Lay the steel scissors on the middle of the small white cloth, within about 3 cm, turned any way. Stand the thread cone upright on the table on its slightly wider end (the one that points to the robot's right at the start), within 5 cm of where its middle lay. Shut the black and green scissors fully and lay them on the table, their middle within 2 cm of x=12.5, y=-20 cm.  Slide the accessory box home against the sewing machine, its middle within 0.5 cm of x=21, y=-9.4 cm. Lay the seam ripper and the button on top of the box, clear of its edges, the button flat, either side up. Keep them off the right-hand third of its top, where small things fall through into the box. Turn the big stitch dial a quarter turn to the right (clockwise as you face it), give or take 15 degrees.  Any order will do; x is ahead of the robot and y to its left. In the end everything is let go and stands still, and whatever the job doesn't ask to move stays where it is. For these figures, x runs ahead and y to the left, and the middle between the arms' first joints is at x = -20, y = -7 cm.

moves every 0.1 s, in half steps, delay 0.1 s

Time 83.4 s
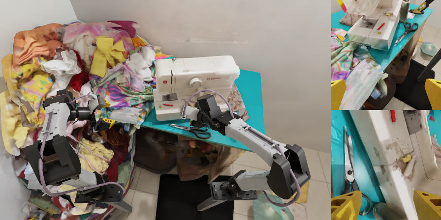C556 R537682369475570567523437574060 L442668359583545533537498407093

R515442497545508488505
R517442497547508487500
R515442495548508485505
R516446493546508484500
R518444493546510484506
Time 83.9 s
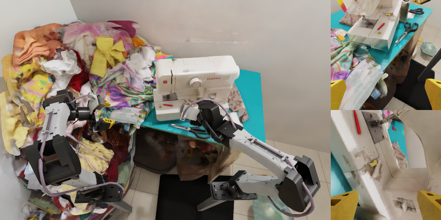C556 R537668370479544587525416548068 L442668359583545533537498407093

R518446493546510484500
R516446493544510482505
R516450493543510480500
R516458501541510477505
R516468511539512477500
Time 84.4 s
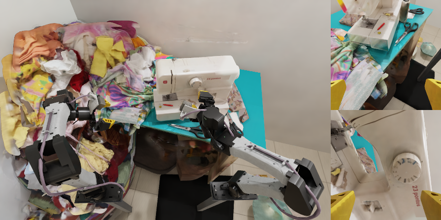C556 R538654372485511598525404514077 L442668359583545533537498407093

R511492516521510477500
R506520520504506476500
R505520517499504484500
R505510515500502490500
R499506514500500492500
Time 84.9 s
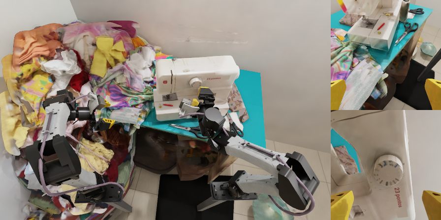C556 R539653376489502599517402504078 L442668359583545533537498407093

R497498516
R495492515
R494484511
R493478505506496501500
R493478503506496503500
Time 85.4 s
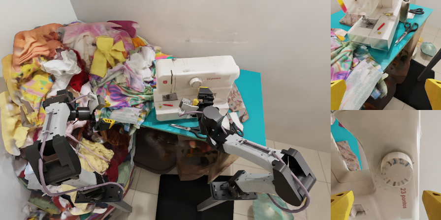C556 R539655378491504599515401505078 L442668359583545533537498407093

R493482503506498501500
R493482503
R494484501
R496486501
R496490499
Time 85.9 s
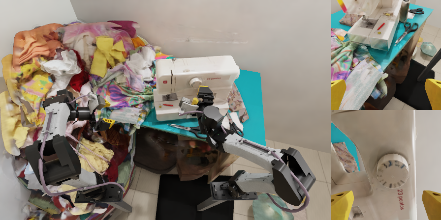C556 R539653379490502600515401504078 L442668359583545533537498407093

R496494499
R498496500
hold
hold
hold
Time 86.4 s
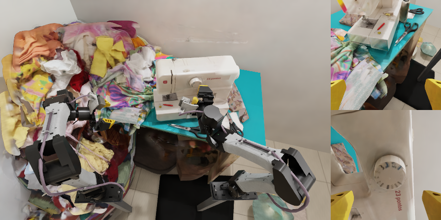C556 R538653379490502599515401503078 L442668359583545533537498407093

hold
R499496518
R499494536
R501498537
R502504535
R498504530
R501502529
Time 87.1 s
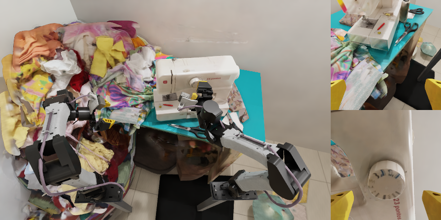C556 R538651385490501599516401503078 L442668359583545533537498407093

R499504524
R500504520
R501504518
R503506519
R502504521
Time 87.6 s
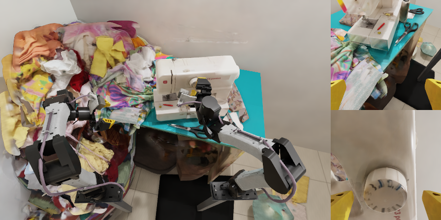C556 R537651389489501599516401503078 L442668359583545533537498407093

R503506517
R502506511
R503506507
R503504505
R503506505
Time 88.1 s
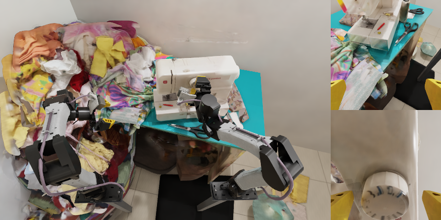C556 R537651391489501599516401503078 L442668359583545533537498407093

R505506505
R504506503
R504502503
hold
R502502500498500500460
R500502500500500500460
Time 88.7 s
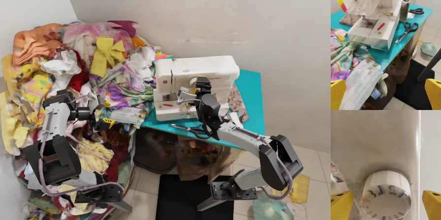C556 R538652391490502599515401503057 L442668359583545533537498407093

R500500500500500500460
R500500500500500500460
R500500500500500500460
R500500500500500500460
R500500500495500546490
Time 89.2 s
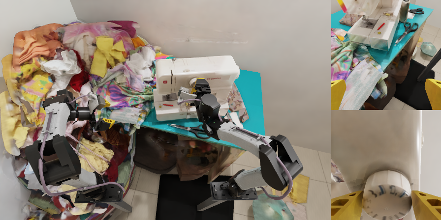C556 R538652391490502599515401503053 L442668359583545533537498407093

R500500500491500592490
R500500500486500630490
R500500500484500650490
R500500500482500657490
R500500500483500664490
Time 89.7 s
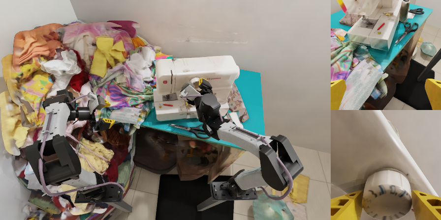C556 R538652391490502599573432509053 L442668359583545533537498407093

R498500500483500666490
R498502500483500666490
R498502500487500622490
R498502500492500576490
R498502500495500540490
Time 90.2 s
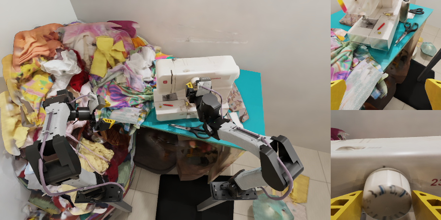C556 R538651391490502599599508510053 L442668359583545533537498407093

R498502500498500522490
R498502500497500514490
R498502500499500508490
R498502500499500506490
hold
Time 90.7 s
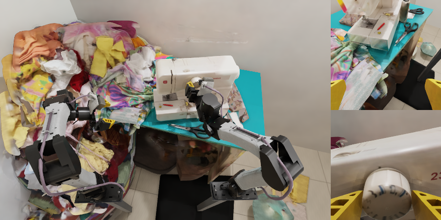C556 R538651391490502599598516510053 L442668359583545533537498407093

R498502500499500504522
R498502500499500504522
R498502500499500504518
hold
hold
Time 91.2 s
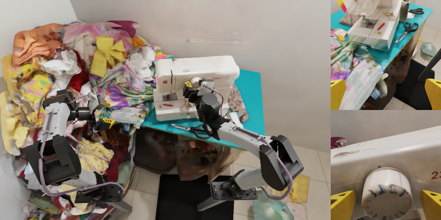C556 R538652391490502599598517510073 L442668359583545533537498407093

hold
R498504477500498500500
R496508457498496500500
R503508442
R508506436
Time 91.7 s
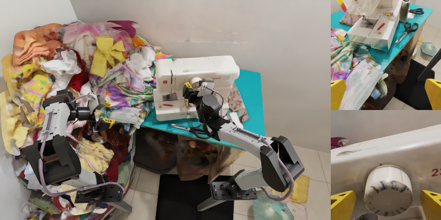C556 R537651388487502599598518512074 L442668359583545533537498407093

R515506444
R517514452496504497500
R515518466497504495500
R513516472497506495500
R513514474497506495500
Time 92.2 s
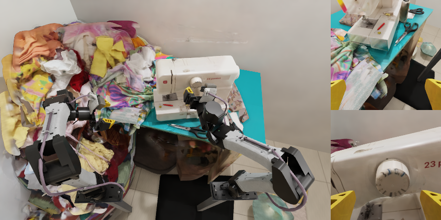C556 R537650381487500599597519513074 L442668359583545533537498407093

R514512470497504495500
R516510470497506495500
R516510470497506495500
R515512472497506495500
R514516478497504495500
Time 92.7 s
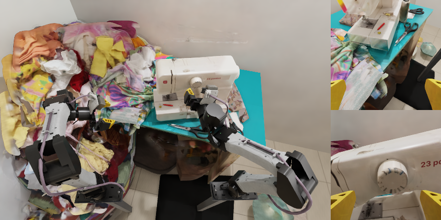C556 R538648378488500599597519512074 L442668359583545533537498407093

R514518482497504495500
R511522486495504495500
R508522487495504495500
R508520487497502495500
R508520487
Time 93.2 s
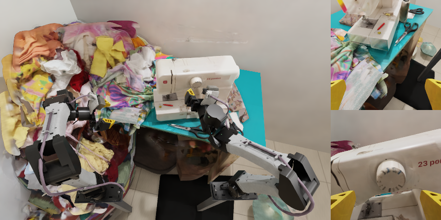C556 R539648377489500599598519511074 L442668359583545533537498407093

R508516491
R505508495
R503502496
hold
hold
